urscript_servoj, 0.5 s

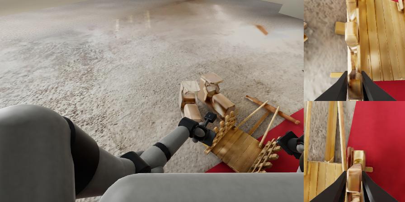R joints 3 17 52 -79 27 60 -12, 412 -555 116, 56 -13 -82, -70 -61 -38, 21. L joints -2 -13 -42 -67 9 43 -10, 438 -230 109, 19 -65 -74, -69 -62 36, 19. Torso joints 34. Base. Camera 64 60 770, 69 -1 -72, -1 -100 0
servoj([0.0447, 0.2972, 0.9062, -1.3747, 0.4655, 1.0521, -0.2129]) # right
rq_move(195) # right
servoj([-0.0390, -0.2208, -0.7399, -1.1765, 0.1530, 0.7590, -0.1789]) # left
rq_move(202) # left
set_torso([0.034])
set_base([0.000, 0.000, 0.0000])

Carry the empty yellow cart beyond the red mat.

servoj([0.1325, 0.2160, 0.9874, -1.6907, 0.4891, 1.2029, -0.1712]) # right
rq_move(255) # right
servoj([-0.0024, -0.0933, -0.7854, -1.4436, 0.2236, 0.8266, -0.1419]) # left
rq_move(255) # left
set_base([0.000, 0.000, -0.0001])
